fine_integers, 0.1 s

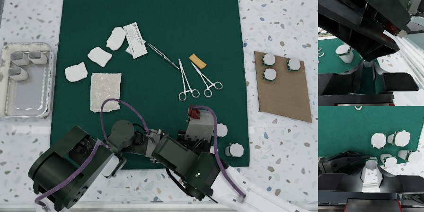R 219 -65 64, 49 -7 -87, -14 -99 0, 34. L 221 -46 30, -17 -98 -6, -99 17 1, 27. Camera 160 8 843, 24 2 -97, 0 -100 -2
21872,-6488,6379,29948,-2131,7865,3359,22068,-4617,2968,11301,-13275,10507,2743

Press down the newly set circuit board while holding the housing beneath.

21872,-6488,6379,29948,-2131,7865,4614,22067,-4620,2974,11300,-13276,10508,1487
